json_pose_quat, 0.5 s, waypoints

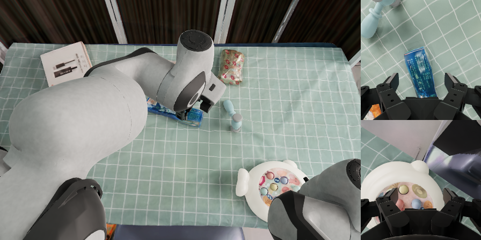R 280 -314 107, -10 1 -99, -53 85 6, 75. L 588 -21 108, 1 -1 -100, -86 52 -1, 75. Camera 209 -5 865, 40 2 -91, 6 -100 0
{"right": {"position": [0.280, -0.314, 0.107], "rotation": [0.048, 0.275, -0.960, -0.017], "gripper": 0.075}, "left": {"position": [0.588, -0.021, 0.108], "rotation": [0.002, -0.492, 0.871, -0.005], "gripper": 0.075}}

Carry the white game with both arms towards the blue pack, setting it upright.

{"right": {"position": [0.235, -0.332, 0.092], "rotation": [0.102, 0.043, -0.992, -0.062]}, "left": {"position": [0.533, -0.167, 0.108], "rotation": [-0.003, -0.220, 0.975, -0.012]}}
